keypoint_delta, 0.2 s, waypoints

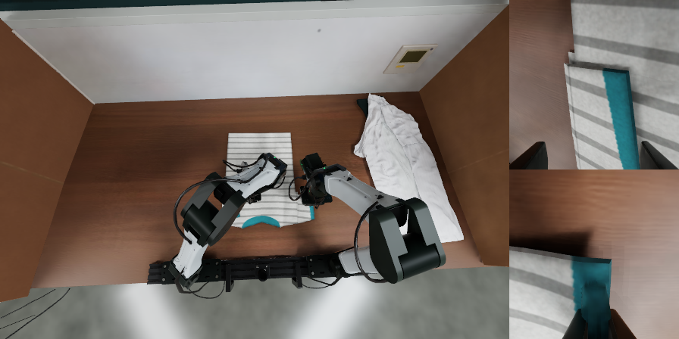R 216 774 173, 6 100 -6, 100 -6 6, 11. L -74 750 184, -59 80 -8, 81 59 1, 50. Camera 804, 0 93 37, 100 1 0

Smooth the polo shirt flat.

R475464504544498508521494506 L451456508557515505534538504
